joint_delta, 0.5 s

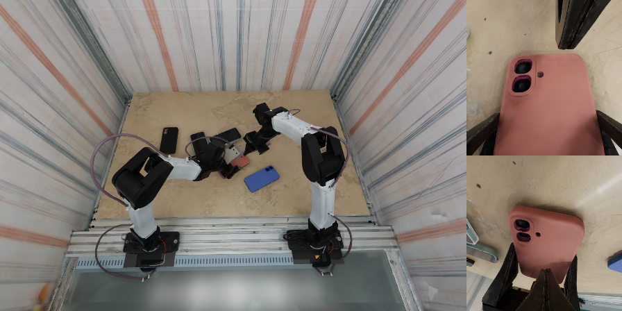R joints 23 120 91 -56 -32 75, 345 -61 63, -14 51 -85, -79 -57 -22, 0. L joints -40 108 48 16 11 11, 325 -8 19, 42 -60 -68, -82 -57 -1, 75. Camera -114 -2 849, 50 0 -87, -1 -100 0

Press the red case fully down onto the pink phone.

R524489475548503548500 L505490466495502499479
